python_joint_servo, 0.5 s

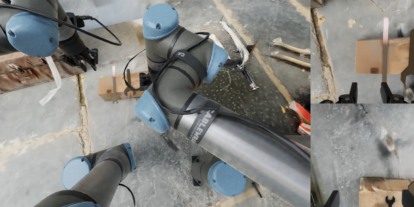R joints -34 -78 -112 -79 88 226, 341 -21 244, 0 0 -100, -16 99 0, 87. L joints -71 -76 -108 -87 91 9, 407 274 279, -1 0 -100, 16 -99 0, 37. Camera 80 -14 747, 35 1 -94, 2 -100 0
right.servo_j([-0.602, -1.367, -1.959, -1.385, 1.543, 3.943])
right.gripper.move(0.087)
left.servo_j([-1.239, -1.333, -1.885, -1.518, 1.593, 0.163])
left.gripper.move(0.037)

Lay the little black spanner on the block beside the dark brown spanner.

finish()
